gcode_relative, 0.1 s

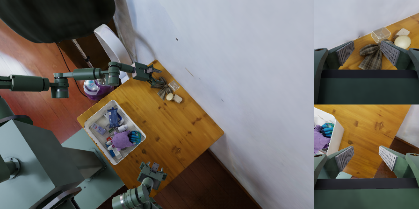R 369 -315 172, 23 11 -97, 42 -91 0, 65. L 746 85 57, 63 -40 -67, -51 -86 3, 68. Camera 391 -299 1239, 18 21 -96, 77 -64 0

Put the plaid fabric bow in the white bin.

T1 G91 G1 X0.0 Y0.0 Z0.0 A0.0 B0.0 C0.0 S66.1
T2 G91 G1 X4.0 Y-2.1 Z-12.7 A0.0 B0.0 C0.0 S70.0
